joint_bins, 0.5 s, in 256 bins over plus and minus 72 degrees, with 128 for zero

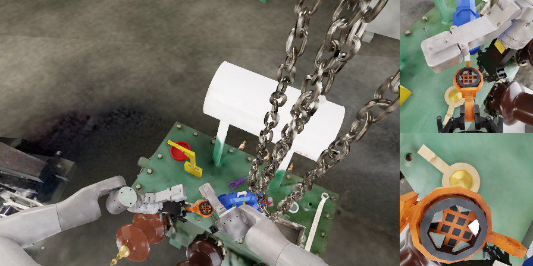R joints 79 11 -109 -81 106 48 -23, 410 49 17, 15 22 -96, 84 -55 1, 20. L joints -40 77 64 -117 -57 25 -19, 388 164 115, 40 -62 -67, -84 -54 -1, 14. Camera 149 0 1107, 47 22 -86, 43 -90 0

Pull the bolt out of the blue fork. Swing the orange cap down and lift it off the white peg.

128 128 128 128 128 128 128 225 128 128 128 128 128 128 128 0
